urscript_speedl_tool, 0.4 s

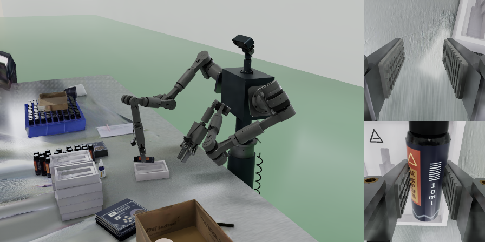R -208 853 1754, 11 99 3, -22 0 98, 27. L 2 811 1665, -51 82 -27, -46 0 89, 37. Base. Camera 938, 0 34 94, 100 0 0

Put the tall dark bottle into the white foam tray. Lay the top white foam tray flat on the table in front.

speedl(in_tool([-0.055, -0.001, 0.043, 0.01, 0.02, 0.01]), a=5) # right
rq_move(255) # right
speedl(in_tool([0.001, 0.001, 0.000, 0.00, 0.00, 0.00]), a=5) # left
rq_move(136) # left
set_base([0.000, 0.000, 0.000])
